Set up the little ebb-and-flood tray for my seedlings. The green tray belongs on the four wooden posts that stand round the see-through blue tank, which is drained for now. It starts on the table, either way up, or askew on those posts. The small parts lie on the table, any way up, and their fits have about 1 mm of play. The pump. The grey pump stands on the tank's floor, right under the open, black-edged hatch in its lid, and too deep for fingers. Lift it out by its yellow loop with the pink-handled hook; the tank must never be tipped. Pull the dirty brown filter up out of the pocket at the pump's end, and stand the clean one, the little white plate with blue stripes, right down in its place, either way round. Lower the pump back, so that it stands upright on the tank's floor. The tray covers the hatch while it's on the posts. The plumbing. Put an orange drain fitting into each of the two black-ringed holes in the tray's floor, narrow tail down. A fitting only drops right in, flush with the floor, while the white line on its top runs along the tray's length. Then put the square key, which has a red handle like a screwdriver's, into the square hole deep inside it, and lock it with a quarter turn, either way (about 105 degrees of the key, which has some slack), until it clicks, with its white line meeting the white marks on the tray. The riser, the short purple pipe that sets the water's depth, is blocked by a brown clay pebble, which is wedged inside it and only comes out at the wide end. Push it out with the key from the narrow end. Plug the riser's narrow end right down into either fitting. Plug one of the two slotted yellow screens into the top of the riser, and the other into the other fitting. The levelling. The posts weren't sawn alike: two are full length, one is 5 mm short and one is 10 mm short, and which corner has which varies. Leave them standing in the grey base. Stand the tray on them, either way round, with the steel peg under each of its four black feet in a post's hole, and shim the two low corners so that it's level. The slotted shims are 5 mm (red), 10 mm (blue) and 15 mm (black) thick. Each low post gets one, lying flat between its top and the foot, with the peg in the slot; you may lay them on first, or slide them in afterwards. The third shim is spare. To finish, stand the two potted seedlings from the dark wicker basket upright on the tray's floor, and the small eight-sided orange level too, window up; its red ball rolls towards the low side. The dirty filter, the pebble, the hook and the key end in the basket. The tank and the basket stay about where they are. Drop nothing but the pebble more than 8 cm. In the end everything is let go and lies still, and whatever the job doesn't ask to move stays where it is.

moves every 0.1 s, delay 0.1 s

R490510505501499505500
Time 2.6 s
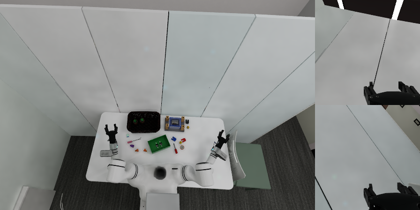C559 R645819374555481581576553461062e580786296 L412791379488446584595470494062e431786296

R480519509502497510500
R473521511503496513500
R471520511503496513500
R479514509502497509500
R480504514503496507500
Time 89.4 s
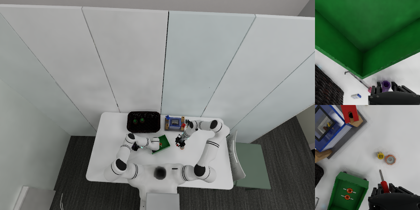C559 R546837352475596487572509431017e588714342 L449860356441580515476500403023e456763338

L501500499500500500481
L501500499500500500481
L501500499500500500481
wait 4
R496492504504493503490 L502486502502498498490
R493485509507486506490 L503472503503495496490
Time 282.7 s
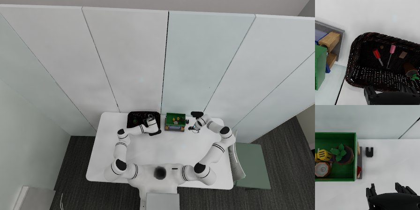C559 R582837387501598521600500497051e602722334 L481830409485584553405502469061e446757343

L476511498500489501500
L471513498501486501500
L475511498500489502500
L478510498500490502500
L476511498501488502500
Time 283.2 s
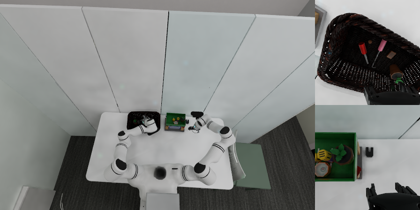C559 R582837387501598521600500497051e602722334 L468835410471583549414500449061e447760341

L477510499502489502500
L490506499501495501500
L492505499500496501500
L489506499501494501500
L489505500501495501500
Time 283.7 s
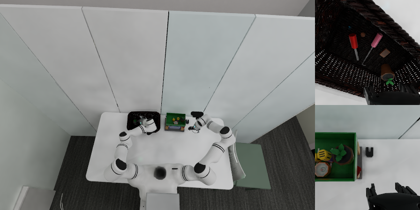C559 R582837387501598521600500497051e602722334 L458839410462581545422499437061e449761340

L493504500501496500500
L494503500501496500500
L496503500
L497503500500498500500
L496503500500497500500e502496503
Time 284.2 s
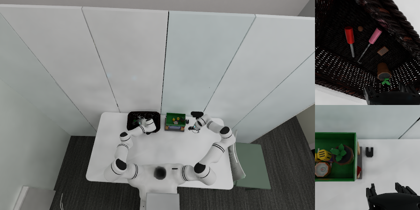C559 R582837387501598521600500497051e602722334 L454841410458580544426499432061e450761340

L496502500e502495503
L497501501501498500500
L496500500
L500501500
hold
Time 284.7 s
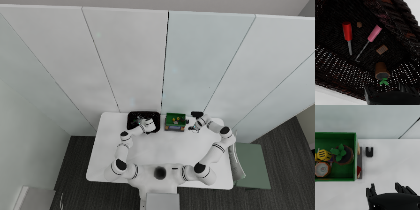C559 R582837387501598521600500497051e602722334 L452841410457579543429499430061e450760340

hold
hold
hold
hold
hold
hold
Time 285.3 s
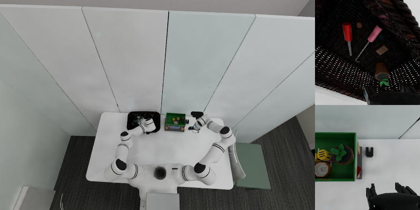C559 R582837387501598521600500497051e602722334 L452842410457579543429499430061e450760340

hold
hold
hold
hold
L499507501
L498513503
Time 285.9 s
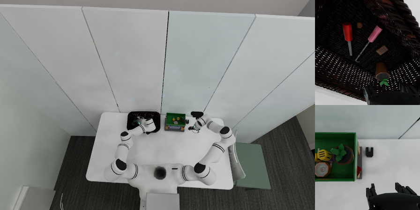C559 R582837387501598521600500497051e602722334 L452842410457579543429499430061e451761340

L498514502
L500511502
L500509502
L500507502
L500506501
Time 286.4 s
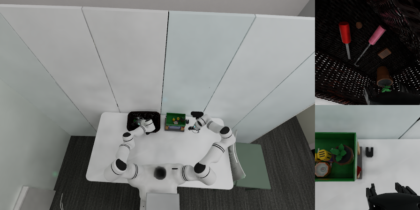C559 R582837387501598521600500497051e602722334 L451848411456579543429499429061e454762339

L500506501
L500504500
L500503500
L499504501
L498505501e506496502
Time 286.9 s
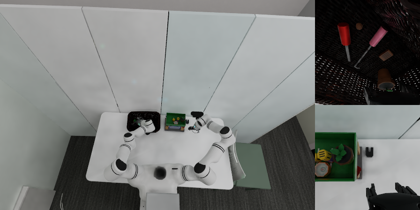C559 R582837387501598521600500497051e602722334 L451850412457579543429499430061e456762339

L501503500499501500460e504496502
L501500500499500500460
L499499501500500500460
L500500500500500500460
L499500499500500500460
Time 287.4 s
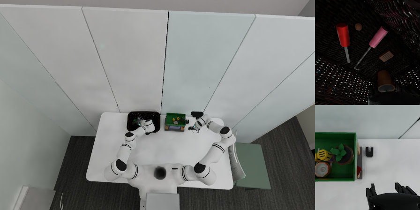C559 R582837387501598521600500497051e602722334 L451851412457579543428499430041e457761339

L497500499500499500460
hold
hold
hold
hold
